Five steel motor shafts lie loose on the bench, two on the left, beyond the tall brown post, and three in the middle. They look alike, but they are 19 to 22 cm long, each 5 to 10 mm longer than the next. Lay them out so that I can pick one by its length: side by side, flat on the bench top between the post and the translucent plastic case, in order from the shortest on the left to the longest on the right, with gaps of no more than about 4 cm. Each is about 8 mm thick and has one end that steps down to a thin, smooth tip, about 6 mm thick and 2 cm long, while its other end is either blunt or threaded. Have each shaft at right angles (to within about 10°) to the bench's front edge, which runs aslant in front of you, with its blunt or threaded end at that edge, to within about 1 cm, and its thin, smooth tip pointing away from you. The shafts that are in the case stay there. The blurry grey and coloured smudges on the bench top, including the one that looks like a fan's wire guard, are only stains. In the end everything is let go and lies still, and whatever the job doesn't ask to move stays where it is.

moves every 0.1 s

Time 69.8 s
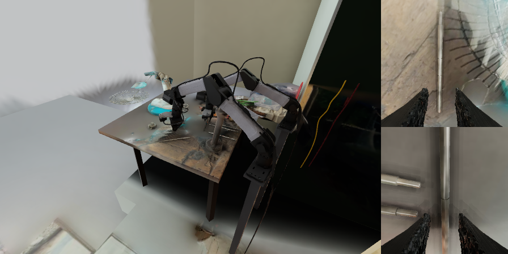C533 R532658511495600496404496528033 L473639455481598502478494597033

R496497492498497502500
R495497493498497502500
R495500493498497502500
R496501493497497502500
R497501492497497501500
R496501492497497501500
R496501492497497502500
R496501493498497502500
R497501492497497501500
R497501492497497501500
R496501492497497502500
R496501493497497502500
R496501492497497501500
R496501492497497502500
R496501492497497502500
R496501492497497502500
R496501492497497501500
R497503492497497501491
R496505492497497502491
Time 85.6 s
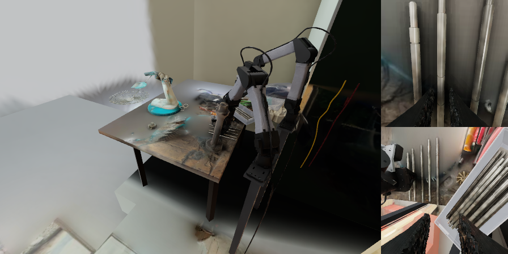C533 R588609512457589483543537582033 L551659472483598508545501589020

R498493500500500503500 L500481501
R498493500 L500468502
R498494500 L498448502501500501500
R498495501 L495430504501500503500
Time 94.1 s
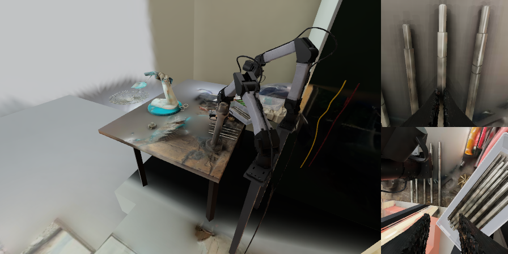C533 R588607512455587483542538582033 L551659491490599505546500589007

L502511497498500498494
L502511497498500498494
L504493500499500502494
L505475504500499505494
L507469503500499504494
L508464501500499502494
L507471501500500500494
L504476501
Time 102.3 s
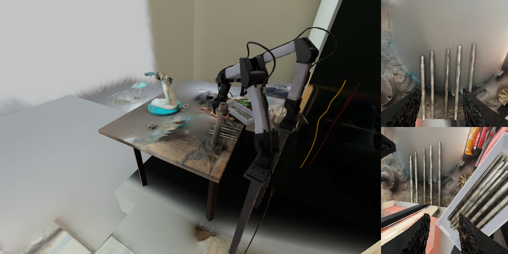C533 R588607512455587483542538582033 L540625486478597510546501589048

L498492503
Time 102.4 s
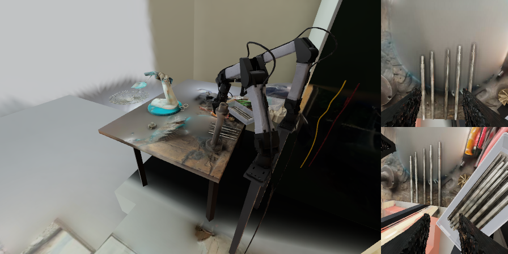C533 R588607512455587483542538582033 L540625486478597510546501589048

done
